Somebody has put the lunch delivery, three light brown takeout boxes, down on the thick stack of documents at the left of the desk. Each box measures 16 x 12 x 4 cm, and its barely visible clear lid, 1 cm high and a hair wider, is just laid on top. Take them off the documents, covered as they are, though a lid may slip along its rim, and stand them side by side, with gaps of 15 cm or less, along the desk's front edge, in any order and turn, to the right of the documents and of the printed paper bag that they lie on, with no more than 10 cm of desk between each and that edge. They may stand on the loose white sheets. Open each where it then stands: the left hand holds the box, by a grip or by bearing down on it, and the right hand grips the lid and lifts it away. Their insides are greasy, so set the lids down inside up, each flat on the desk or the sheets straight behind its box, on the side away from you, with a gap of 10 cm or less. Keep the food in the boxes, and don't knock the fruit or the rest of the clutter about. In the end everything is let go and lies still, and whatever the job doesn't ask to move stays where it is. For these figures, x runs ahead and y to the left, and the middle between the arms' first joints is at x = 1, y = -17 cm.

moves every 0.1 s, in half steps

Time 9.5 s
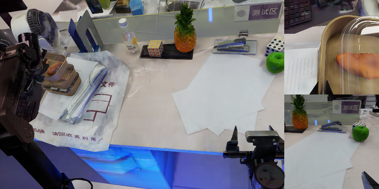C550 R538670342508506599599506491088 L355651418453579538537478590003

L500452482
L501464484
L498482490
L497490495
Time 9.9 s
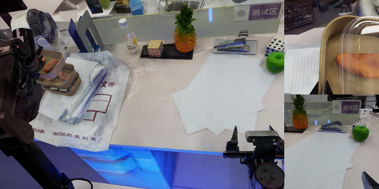C550 R538670342508506599599506491088 L355644415453580538537478590003

L496494499
L496494499
L496494499
L496494499
L496494499
L496494499
L496494499
L496494499
L496494501
L496494501
L496496501
L496496501
L496496501
L496496501
L496496501
L496496501
L496498499
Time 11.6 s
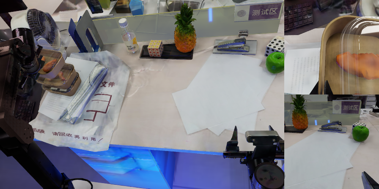C550 R538670342508506599599506491088 L355644415453579539536478590003

hold
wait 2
L508498498500502500498
L518498498502506500498
L544498493500518500498
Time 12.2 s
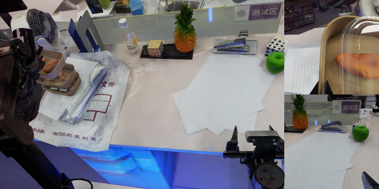C550 R538670342508506599599506491088 L357644414453579539538478590003

L565496491500526500498
L596496489500540500498
L614498487500548500498
L625502483498554498498
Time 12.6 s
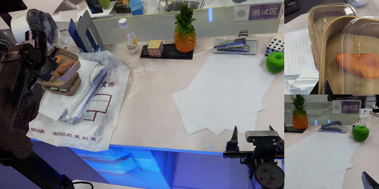C550 R538670342508506599599506491088 L375643411463579549559479578003

L627508480498556498498
R493500506497496505500 L622526475498556498498
R486500509494492511500 L617540472498556498498
R466492521487484525491 L608560468500558498498
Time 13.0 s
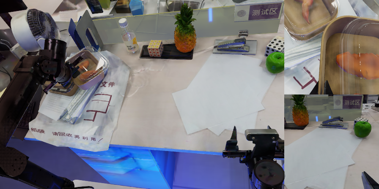C550 R537671343506512599599510493087 L398649404481580556582481554003

R447486531481476538491 L603572465500558498498
R431484543475466550485 L601580463500558498498
R420486549471462559489 L599582464502560498498
R414486550466460562485 L598584462502560498498
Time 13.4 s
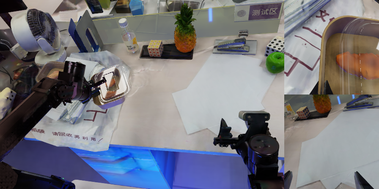C550 R527670350485527595594535505071 L413664396499582558594482527003

R412488550464460562490 L600582461502560498498
R414498548461460557489 L591580465501554496498
R413506544455460552493 L583578469501548496498
R415514542451460543494 L567572478503536495498
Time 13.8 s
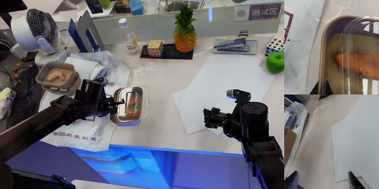C550 R510671361448541575571570510055 L430682387519582553598482494003

R414524540446458535500 L556570485501528496498
R418538537440458526500 L539562492501516496498
R419544533439456523500 L528558498501510496498
R429542525444460517500 L521546502503506495498
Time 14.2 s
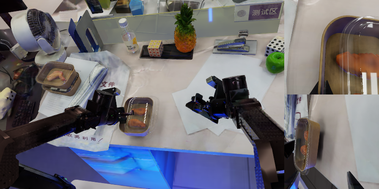C550 R496678370426553542557582497054 L435695385523582552597482486003

R438536517450462516500 L517538503501504496498
R455522507464472511500 L513526503
R467512499475480509500 L508524500
R482500491489490506500 L508518498
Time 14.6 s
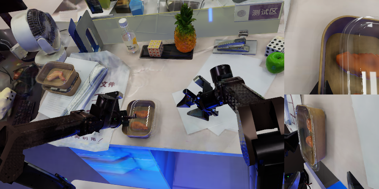C550 R489683374419555519554583488054 L436700385524582552597481485003

R490494492495494505500 L510514500
R494492491499496504500 L510508500
R494492491499496504500 L508506498
R494492493499496504500 L506504499
